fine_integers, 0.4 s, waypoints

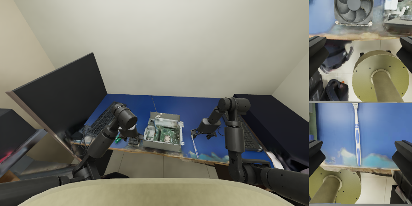R 521 -313 134, 14 -1 -99, -8 -100 0, 78. L 502 145 134, 17 -2 -98, -10 -100 0, 78. Base. Camera 115 0 772, 78 0 -63, 0 -100 0
52132,-31285,13358,31274,-1266,2200,7760,50240,14458,13431,31144,-1510,2758,7760,0,0,0

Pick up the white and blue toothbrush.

52132,-31283,13358,31258,-1289,2207,7760,50236,14441,13426,31133,-1530,2763,7760,1939,-156,67
